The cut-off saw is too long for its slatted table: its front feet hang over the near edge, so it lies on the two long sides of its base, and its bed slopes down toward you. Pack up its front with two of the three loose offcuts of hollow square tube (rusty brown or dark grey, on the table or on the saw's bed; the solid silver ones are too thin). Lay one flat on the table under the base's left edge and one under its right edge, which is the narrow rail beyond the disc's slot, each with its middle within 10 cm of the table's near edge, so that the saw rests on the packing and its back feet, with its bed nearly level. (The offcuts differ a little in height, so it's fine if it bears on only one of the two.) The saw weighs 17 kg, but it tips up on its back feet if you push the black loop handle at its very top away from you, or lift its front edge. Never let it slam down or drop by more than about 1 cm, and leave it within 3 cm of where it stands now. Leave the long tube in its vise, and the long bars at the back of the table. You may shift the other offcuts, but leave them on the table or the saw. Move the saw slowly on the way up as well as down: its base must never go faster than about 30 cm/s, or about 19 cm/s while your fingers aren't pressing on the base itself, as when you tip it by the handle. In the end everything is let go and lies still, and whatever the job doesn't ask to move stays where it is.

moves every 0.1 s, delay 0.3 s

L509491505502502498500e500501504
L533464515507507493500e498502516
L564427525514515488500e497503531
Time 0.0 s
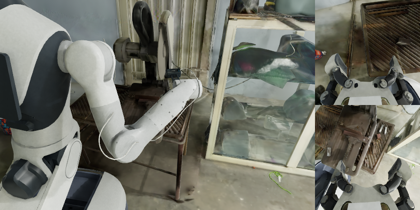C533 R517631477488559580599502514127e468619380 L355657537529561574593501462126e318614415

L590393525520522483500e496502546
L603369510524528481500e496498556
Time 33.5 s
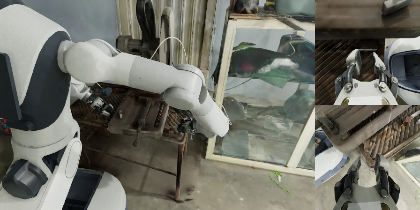C533 R522665460448553566579501561039e516570387 L427678504574566486480501402028e325587484

L510504495
L510502495
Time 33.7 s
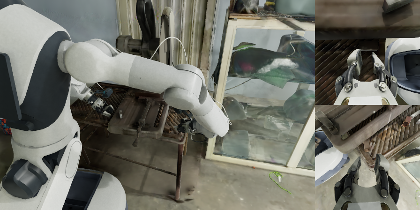C533 R522665460448553566579501561039e516570387 L429679503574566486480502402027e327588483

L511502495
L502501498
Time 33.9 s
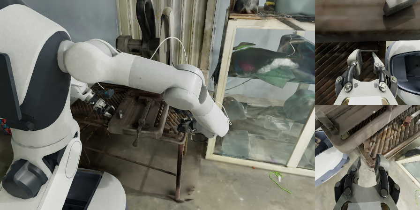C533 R522665460448553566579501561039e516570387 L431680503574566486480502402027e329588483

L492499500
L481494503
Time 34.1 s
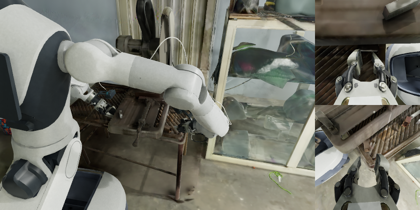C533 R522665460448553566579501561039e516570387 L433680502574566486480502402027e330589483

L477488503
L476481504
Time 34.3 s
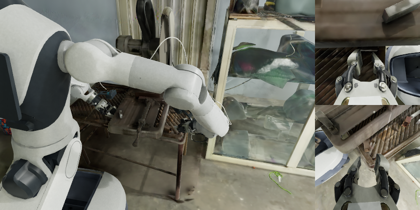C533 R522665460448553566579501561039e516570387 L432680502574566486480501402027e329588483

L477476504
L478473504
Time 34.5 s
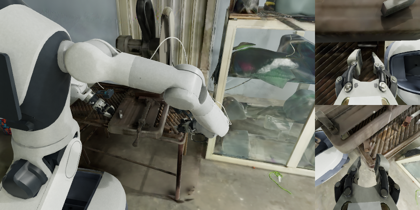C533 R522665460448553566579501561039e516570387 L427678503574566486480501402027e324587484

L478473504
L488483502
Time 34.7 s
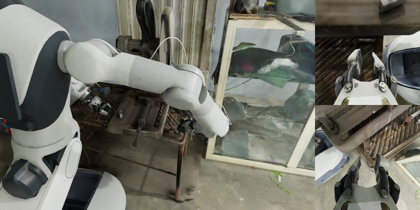C533 R522665460448553566579501561039e516570387 L422673504574566486480501402027e318584485

L497494500
L501500498
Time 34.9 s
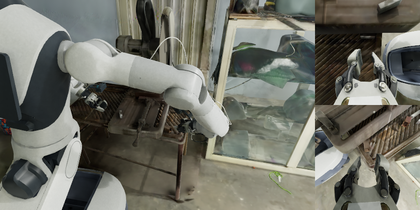C533 R522665460448553566579501561039e516570387 L417668505574566486480501402027e313581486

hold
hold
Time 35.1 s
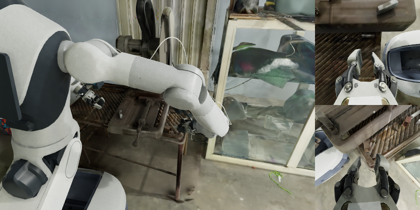C533 R522665460448553566579501561039e516570387 L416666505574566486480501402027e311580486

hold
hold
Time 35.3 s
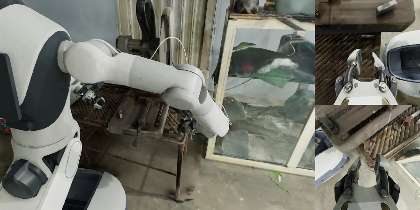C533 R522665460448553566579501561039e516570387 L416667505574566486480501402027e311580486

hold
hold
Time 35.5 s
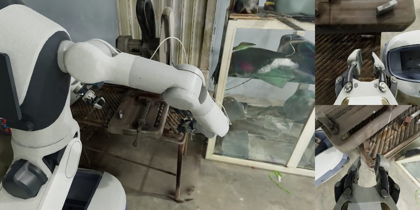C533 R522665460448553566579501561039e516570387 L417667505574566486480501402027e311580486

hold
hold
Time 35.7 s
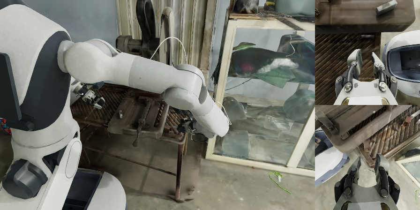C533 R522665460448553566579501561039e516570387 L417667505574566486480501402027e311580486

hold
hold
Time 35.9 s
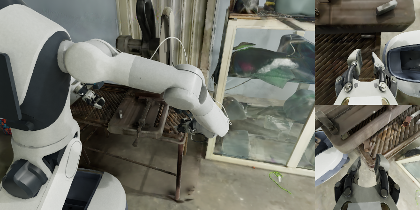C533 R522665460448553566579501561039e516570387 L417667505574566486480501402027e311580486

hold
hold
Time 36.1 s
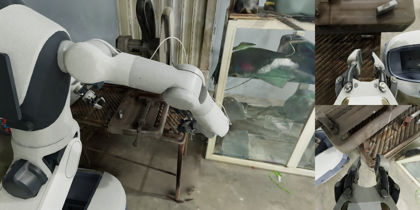C533 R522665460448553566579501561039e516570387 L417667505574566486480501402027e311580486

hold
hold
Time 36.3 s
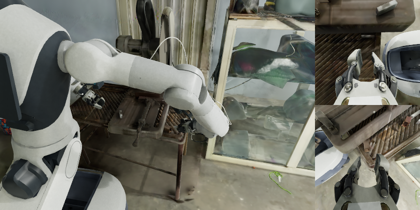C533 R522665460448553566579501561039e516570387 L417667505574566486480501402027e311580486

done
